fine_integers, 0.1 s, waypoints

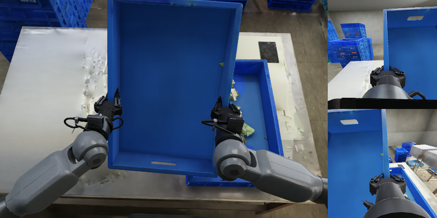R 586 -142 373, 87 -4 -49, -6 -100 -2, 14. L 605 235 374, 92 -6 -38, -7 -100 0, 16. Camera 110 47 1243, 44 1 -90, 3 -100 0
58594,-14206,37338,26993,-985,15748,1396,60543,23522,37372,25792,-944,17247,1636

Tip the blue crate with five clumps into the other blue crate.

59395,-11045,36385,27370,-580,14906,0,60642,26992,36510,26532,-631,16459,0
